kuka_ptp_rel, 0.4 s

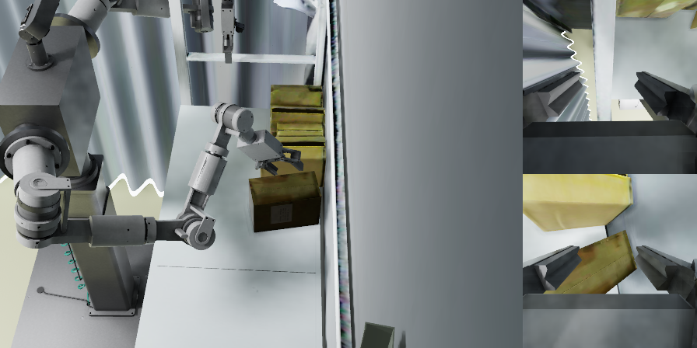R joints 164 -90 -118 -72 24 101 -27, 591 -25 180, 53 18 -83, 84 -24 49, 74. L joints 31 54 -75 -109 -81 138 -70, 398 465 223, -1 -3 -100, -1 -100 3, 74. Camera 521 -1312 1615, 0 66 -75, 100 1 0

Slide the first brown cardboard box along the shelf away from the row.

R: PTP_REL {A1 0.45, A2 -18.17, A3 9.78, A4 13.25, A5 -30.88, A6 -0.45, A7 -21.25}
